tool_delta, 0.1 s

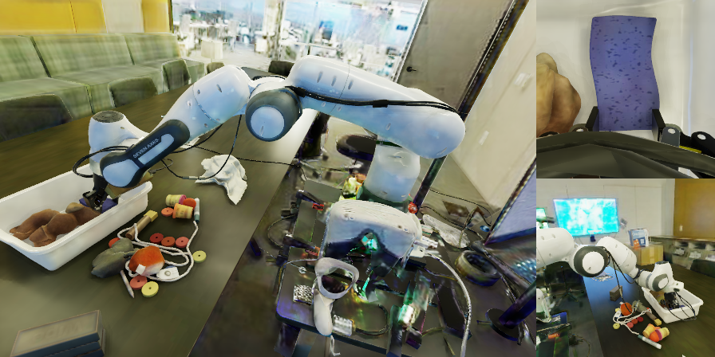R -456 598 686, -23 97 10, 43 1 90, 54. Camera 622, 7 52 85, 99 -14 0

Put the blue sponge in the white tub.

R499500499500500500465
